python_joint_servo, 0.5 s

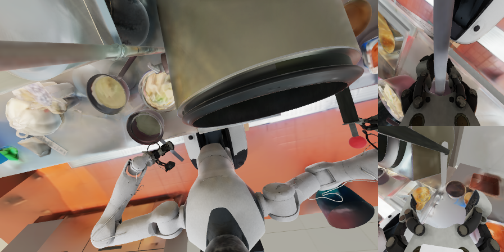R joints -102 -33 158 -91 16 -48 79, 353 -549 402, 84 48 -27, 49 -87 -1, 121. L joints -86 -10 122 -127 119 -23 35, 164 248 89, -15 -57 -81, -60 70 -38, 23. Camera 641 -74 956, -39 18 -90, -28 -96 -7
right.servo_j([-1.784, -0.581, 2.758, -1.586, 0.287, -0.838, 1.385])
right.gripper.move(0.121)
left.servo_j([-1.504, -0.180, 2.136, -2.214, 2.070, -0.409, 0.603])
left.gripper.move(0.023)

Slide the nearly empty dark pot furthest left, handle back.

left.servo_j([-1.564, -0.315, 2.292, -2.083, 1.816, -0.230, 0.571])
left.gripper.move(0.000)
